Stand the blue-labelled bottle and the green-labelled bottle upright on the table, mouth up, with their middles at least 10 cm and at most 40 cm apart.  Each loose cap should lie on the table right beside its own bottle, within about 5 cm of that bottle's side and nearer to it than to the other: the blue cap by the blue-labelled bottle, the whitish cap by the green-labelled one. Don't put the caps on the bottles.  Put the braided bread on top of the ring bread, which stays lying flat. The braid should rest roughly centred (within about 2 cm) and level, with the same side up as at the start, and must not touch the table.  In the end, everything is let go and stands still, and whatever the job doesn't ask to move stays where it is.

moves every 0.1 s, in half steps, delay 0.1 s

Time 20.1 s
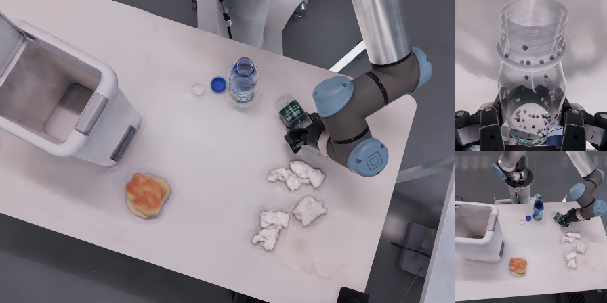C581 R541778309469586542581500559053

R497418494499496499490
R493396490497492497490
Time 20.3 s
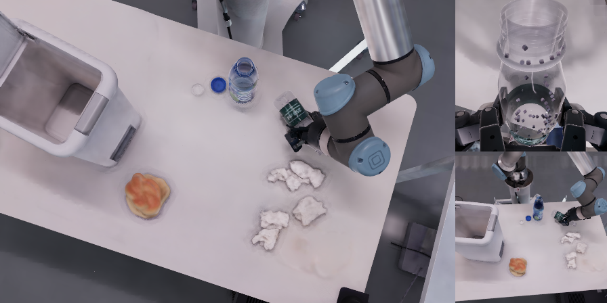C581 R541774309469586542580500559053

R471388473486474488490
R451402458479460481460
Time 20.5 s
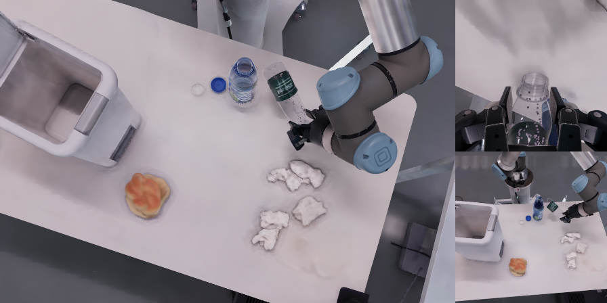C581 R540764308469587539578500562037

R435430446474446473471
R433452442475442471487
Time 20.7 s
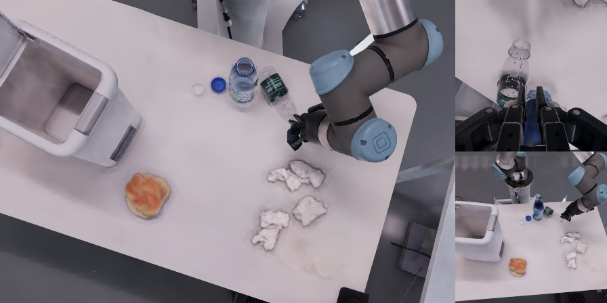C581 R535755304470591528568500573009

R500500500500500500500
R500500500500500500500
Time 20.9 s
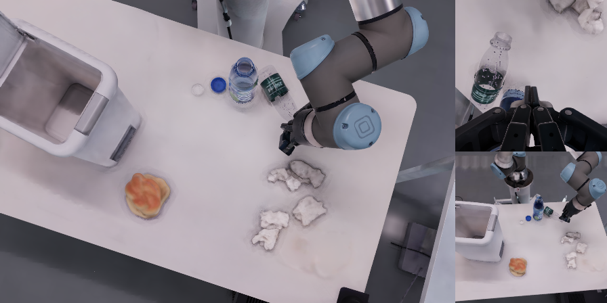C581 R530752300474595518556500583001

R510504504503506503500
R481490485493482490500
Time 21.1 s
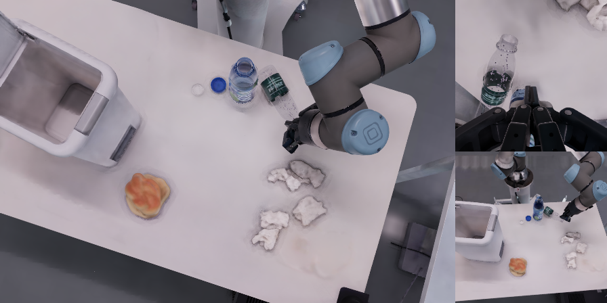C581 R532753301473594521560499580000

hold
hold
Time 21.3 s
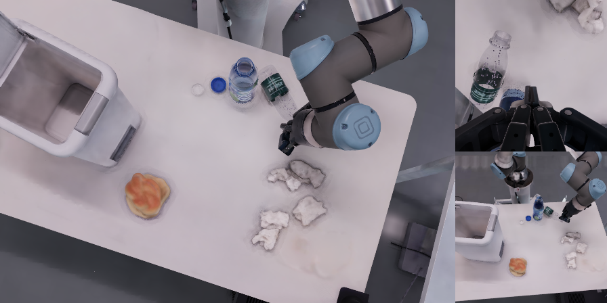C581 R530752300474595519557499582000

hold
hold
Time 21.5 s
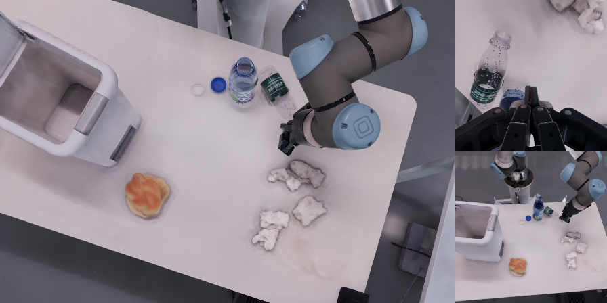C581 R530752300474595519557499582000

R501502513501508504540
R501504527503514506540
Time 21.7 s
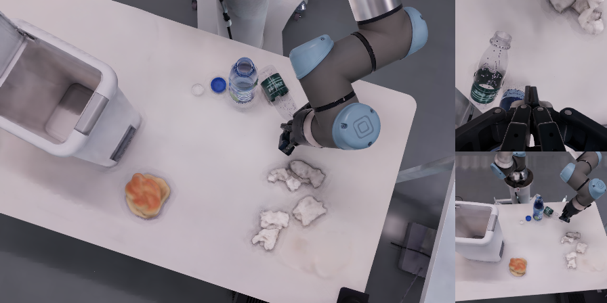C581 R530752300474595519557499582001

R502508554508526511540
R501510568511532512540
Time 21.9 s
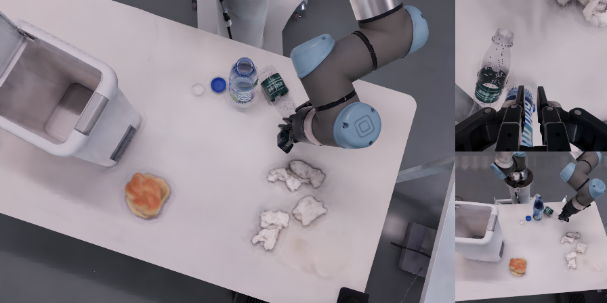C581 R530753303473594522562500578022

R502520586515542516540
R502528595517546514540
